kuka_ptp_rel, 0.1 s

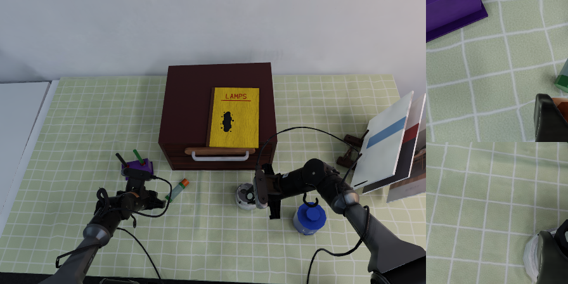R joints 23 89 -61 49 56 -105, 258 -38 162, 0 64 -77, 99 13 10, 24. L joints -3 73 -34 -12 28 15, 274 269 91, 46 -10 -88, -18 -98 2, 21. Camera 3 -11 945, 47 10 -88, 7 -99 -8

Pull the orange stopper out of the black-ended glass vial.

R: GRIP(0.0)
L: PTP_REL {A1 1.05, A2 0.97, A3 0.24, A4 0.75, A5 -0.91, A6 -1.41}
L: GRIP(0.0)
